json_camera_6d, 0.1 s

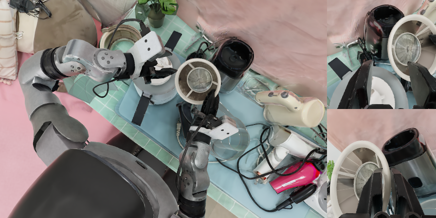R 129 -37 597, 33 -91 27, 77 42 48, 9. L 18 -113 567, 83 -13 55, 29 93 -22, 39. Camera 765, 0 -19 -98
{"right": {"position": [0.129, -0.037, 0.597], "rotation": [0.551, -0.050, -0.833, 0.768, 0.420, 0.483], "gripper": 0.009}, "left": {"position": [0.018, -0.113, 0.567], "rotation": [0.481, -0.341, -0.808, 0.290, 0.931, -0.220], "gripper": 0.039}}

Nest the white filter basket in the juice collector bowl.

{"right": {"position": [0.129, -0.038, 0.597], "rotation": [0.550, -0.051, -0.834, 0.769, 0.420, 0.482], "gripper": 0.000}, "left": {"position": [0.030, -0.113, 0.574], "rotation": [0.476, -0.339, -0.811, 0.280, 0.933, -0.226], "gripper": 0.040}}
